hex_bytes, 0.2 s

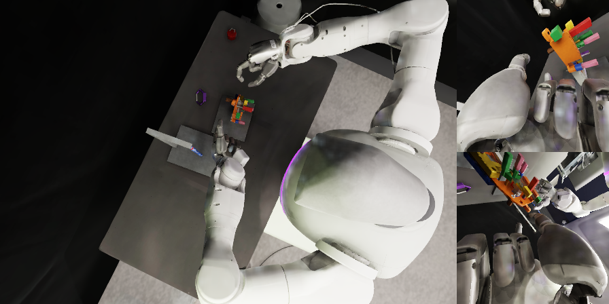R 63 849 328, -46 58 -67, 84 3 -54, 21, tips -51 -72 198, -47 -98 197, -29 -70 100, -9 -76 95, 8 -85 85. L -22 899 189, 13 -10 99, -1 100 10, 54, tips -52 66 197, -50 129 197, -23 78 97, -4 79 90, 17 85 83. Camera 1089, 0 100 9, 100 0 0

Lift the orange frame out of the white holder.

852800790800800800C2080080080080080080080080080080080080080080080081F8097EC80286F9726EC800800800800800800800800800800800800800800800
